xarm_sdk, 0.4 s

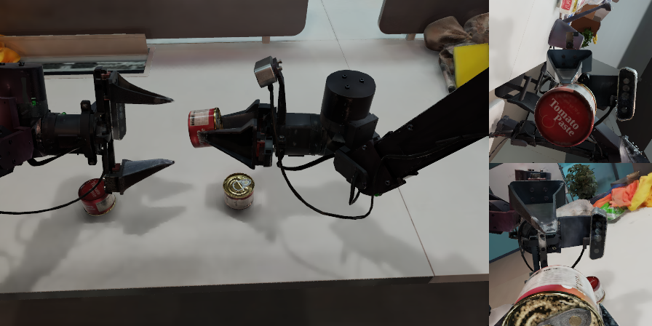R 301 27 180, 10 100 0, 92 -9 -38, 52. L 297 93 181, 15 -98 -14, 37 -8 93, 86. Camera -91 -8 533, 68 -2 -73, -3 -100 0
right.set_servo_cartesian([301.0, 27.3, 180.0, -90.2, -67.8, -5.3])
right.set_gripper_position(503)
left.set_servo_cartesian([297.5, 92.9, 181.1, 98.6, 20.6, 11.7])
left.set_gripper_position(837)

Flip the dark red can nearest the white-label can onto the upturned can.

right.set_servo_cartesian([301.8, 26.8, 192.1, -71.2, -68.2, -23.2])
right.set_gripper_position(367)
left.set_servo_cartesian([295.7, 90.2, 192.3, 91.2, 20.7, 7.8])
left.set_gripper_position(848)
